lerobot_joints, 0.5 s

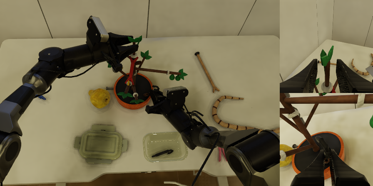R joints 27 118 -49 -7 -45 20, 443 -67 88, 81 50 -32, 40 -86 -33, 7. L joints -16 114 -92 85 -48 -74, 487 13 290, 45 -88 -16, -89 -45 0, 29. Camera -2 0 855, 50 -2 -86, 1 -100 3
{"right_j1.pos": 26.5, "right_j2.pos": 118.2, "right_j3.pos": -49.2, "right_j4.pos": -6.7, "right_j5.pos": -45.3, "right_j6.pos": 20.3, "right_grip.pos": 7, "left_j1.pos": -15.6, "left_j2.pos": 113.6, "left_j3.pos": -91.8, "left_j4.pos": 85.1, "left_j5.pos": -47.6, "left_j6.pos": -74.2, "left_grip.pos": 29}

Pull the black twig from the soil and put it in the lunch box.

{"right_j1.pos": 28.0, "right_j2.pos": 101.7, "right_j3.pos": -37.3, "right_j4.pos": -5.2, "right_j5.pos": -34.5, "right_j6.pos": 30.0, "right_grip.pos": 1, "left_j1.pos": -11.2, "left_j2.pos": 109.0, "left_j3.pos": -84.6, "left_j4.pos": 86.4, "left_j5.pos": -52.6, "left_j6.pos": -72.3, "left_grip.pos": 30}
